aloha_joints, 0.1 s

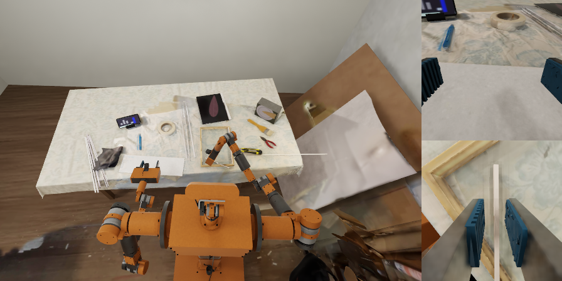R joints 147 -102 -119 -55 26 97 -29, 518 8 42, 11 21 -97, 90 -44 0, 17. L joints -64 -90 102 -129 21 38 -18, 456 397 75, 92 2 -39, 3 -100 2, 88. Camera -180 4 1348, 54 1 -84, 3 -100 1
[-1.117, -1.566, 1.777, -2.246, 0.374, 0.659, -0.323, 1.00, 2.563, -1.782, -2.084, -0.952, 0.459, 1.696, -0.512, 0.20]

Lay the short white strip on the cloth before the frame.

[-1.117, -1.566, 1.777, -2.246, 0.374, 0.659, -0.323, 1.00, 2.555, -1.797, -2.047, -0.930, 0.424, 1.695, -0.546, 0.20]
